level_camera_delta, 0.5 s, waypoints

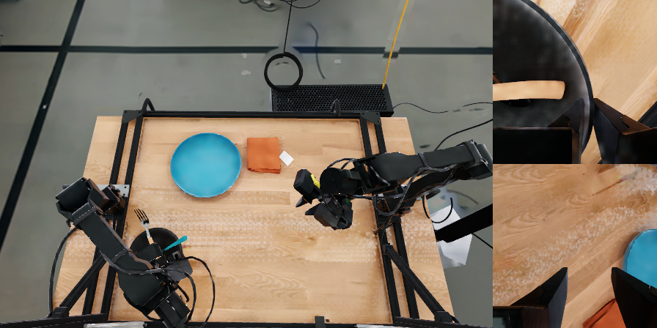R 153 795 225, -59 80 -11, -74 -48 46, 32. L -227 898 51, -8 99 11, 48 14 -87, 6. Camera 1029, 0 91 41, 100 0 0

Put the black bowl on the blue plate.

R500500500500500500501 L601504647498499499494
